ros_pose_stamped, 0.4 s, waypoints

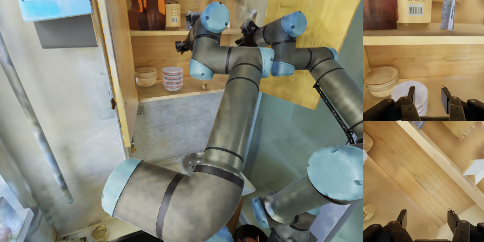R 495 -115 951, 95 5 -32, 26 -70 67, 66. L 493 123 950, 92 -12 -38, -12 -99 1, 44. Camera -269 436 1055, 82 -31 -49, -35 -94 0
right_pose: {position: {x: 0.4946, y: -0.1151, z: 0.9507}, orientation: {x: 0.743, y: 0.328, z: 0.545, w: 0.209}}
right_gripper: {position: 0.0664}
left_pose: {position: {x: 0.4935, y: 0.1235, z: 0.9501}, orientation: {x: 0.828, y: -0.048, z: 0.557, w: 0.039}}
left_gripper: {position: 0.0444}

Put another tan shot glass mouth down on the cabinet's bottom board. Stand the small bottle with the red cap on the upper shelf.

right_pose: {position: {x: 0.4893, y: -0.1125, z: 0.9080}, orientation: {x: 0.728, y: 0.386, z: 0.519, w: 0.227}}
right_gripper: {position: 0.0660}
left_pose: {position: {x: 0.4881, y: 0.1329, z: 0.9100}, orientation: {x: 0.828, y: -0.029, z: 0.559, w: 0.030}}
left_gripper: {position: 0.0440}
